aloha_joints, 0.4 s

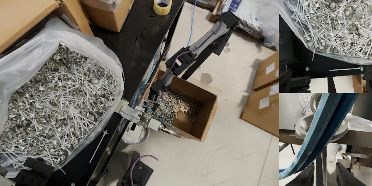R joints 71 198 116 81 -34 -3, 95 132 -168, -27 96 -1, 96 27 4, 26. L joints 14 74 91 -78 6 10, 278 499 313, 48 0 -88, 3 -100 1, 90. Camera 88 232 783, 13 -20 -97, -84 -54 0
[0.237, 1.300, 1.584, -1.364, 0.110, 0.181, 1.00, 1.243, 3.450, 2.033, 1.408, -0.600, -0.046, 0.29]

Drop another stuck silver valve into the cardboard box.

[0.237, 1.300, 1.584, -1.364, 0.110, 0.181, 1.00, 1.244, 3.468, 2.043, 1.384, -0.599, -0.044, 0.29]
